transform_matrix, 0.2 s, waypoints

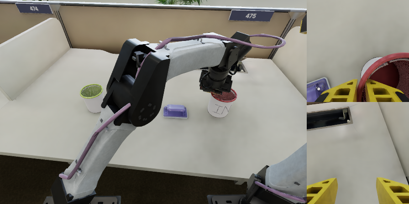R 346 -423 354, 63 -27 -73, -33 -94 7, 43. L 363 -198 126, 43 -24 -87, -39 -92 6, 8. Camera -89 33 505, 72 -1 -70, -1 -100 0
right matrix: 0.705 -0.327 0.629 0.346 -0.193 -0.942 -0.273 -0.423 0.682 0.072 -0.728 0.354; gripper: 0.043
left matrix: 0.815 -0.390 0.428 0.363 -0.314 -0.919 -0.239 -0.198 0.486 0.060 -0.872 0.126; gripper: 0.008

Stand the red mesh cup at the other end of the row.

right matrix: 0.703 -0.319 0.635 0.346 -0.180 -0.944 -0.275 -0.423 0.688 0.079 -0.722 0.354
left matrix: 0.809 -0.397 0.433 0.364 -0.338 -0.917 -0.210 -0.197 0.480 0.023 -0.877 0.095; gripper: 0.002
